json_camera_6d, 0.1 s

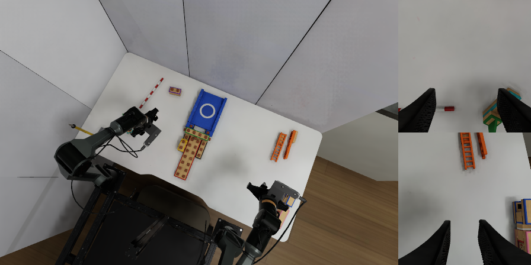R 276 222 888, 28 -25 92, 85 51 -12, 28. L -243 -38 1061, -1 8 100, -67 74 -7, 63. Camera 1151, 0 -22 -97
{"right": {"position": [0.276, 0.222, 0.888], "rotation": [0.440, -0.823, -0.360, 0.852, 0.509, -0.122], "gripper": 0.028}, "left": {"position": [-0.243, -0.038, 1.061], "rotation": [0.743, 0.667, -0.050, -0.669, 0.740, -0.066], "gripper": 0.063}}

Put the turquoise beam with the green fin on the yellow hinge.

{"right": {"position": [0.276, 0.222, 0.888], "rotation": [0.440, -0.823, -0.359, 0.852, 0.509, -0.121], "gripper": 0.028}, "left": {"position": [-0.306, -0.046, 1.079], "rotation": [0.610, 0.792, 0.011, -0.791, 0.610, -0.043], "gripper": 0.057}}
